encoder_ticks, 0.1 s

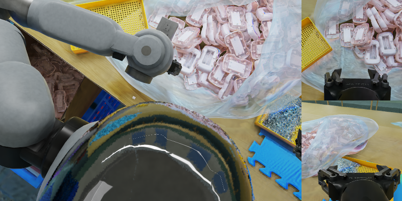R joints -122 74 72 136 21 -33 -36, 296 -343 153, 78 20 -59, 24 -97 -1, 102. L joints 13 -41 54 -132 -134 7 -87, 308 106 84, 26 -2 -96, -3 -100 1, 72. Camera 40 13 1030, 16 8 -98, 44 -90 0
665,2884,2862,3592,2282,1671,1634,102,2197,1582,2664,547,519,2126,1052,72

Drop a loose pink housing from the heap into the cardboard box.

665,2884,2862,3592,2282,1671,1634,102,2143,1520,2718,583,506,2085,1052,73
